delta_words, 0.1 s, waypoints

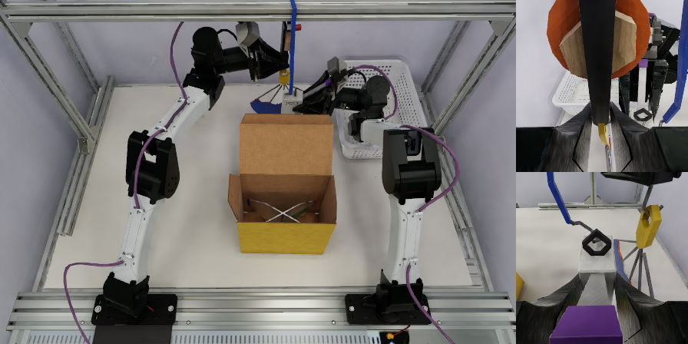R 100 736 656, -99 -8 8, 8 -1 100, 34. L 61 636 707, 99 -12 11, 13 12 -98, 18. Camera 954, -1 86 51, 100 1 0

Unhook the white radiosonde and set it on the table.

R right 13 down 10 near 3 tipnear 1 close 34 L close 18
